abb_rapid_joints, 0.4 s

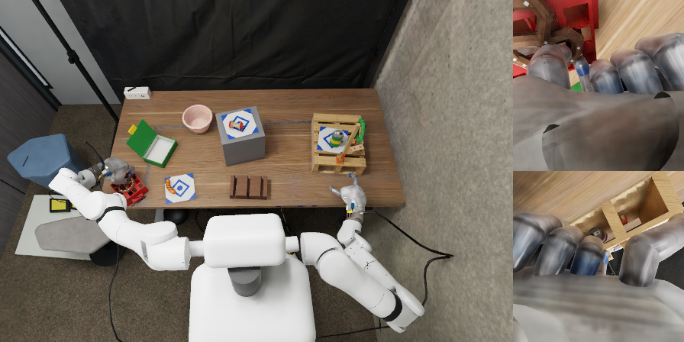R joints -114 -48 11 -119 10 -7 -42, 387 -424 90, 72 44 -53, -45 88 12, 95, tips -57 -118 216, -67 -232 217, -19 -163 137, 1 -167 131, 22 -172 125. L joints 9 56 26 -17 107 -69 44, 480 557 65, 1 0 -100, 96 -26 1, 9, tips -37 151 211, -39 184 214, -11 152 136, 10 155 132, 31 158 127. Camera -188 -30 1350, 46 -1 -89, -4 -100 -1
T_ROB_R: MoveAbsJ [-114.5,-48.1,11.2,-118.6,9.6,-6.5,-41.6], vmax, fine, tool0;
T_ROB_R: g_MoveTo 95.0;
T_ROB_R: Set_thumb [-57.2,-118.4,216.2];
T_ROB_R: Set_index [-67.4,-231.8,217.0];
T_ROB_R: Set_middle [-18.6,-163.2,136.6];
T_ROB_R: Set_ring [1.5,-167.3,131.0];
T_ROB_R: Set_little [21.8,-171.6,125.3];
T_ROB_L: MoveAbsJ [8.6,56.0,25.9,-16.6,107.5,-69.0,43.6], vmax, fine, tool0;
T_ROB_L: g_MoveTo 9.4;
T_ROB_L: Set_thumb [-37.3,151.3,211.2];
T_ROB_L: Set_index [-39.3,183.9,214.5];
T_ROB_L: Set_middle [-10.7,152.1,136.5];
T_ROB_L: Set_ring [9.7,154.9,131.6];
T_ROB_L: Set_little [30.7,157.8,126.5];

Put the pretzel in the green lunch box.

T_ROB_L: MoveAbsJ [13.4,59.1,19.1,-24.5,99.7,-73.4,33.2], vmax, fine, tool0;
T_ROB_L: g_MoveTo 0.0;
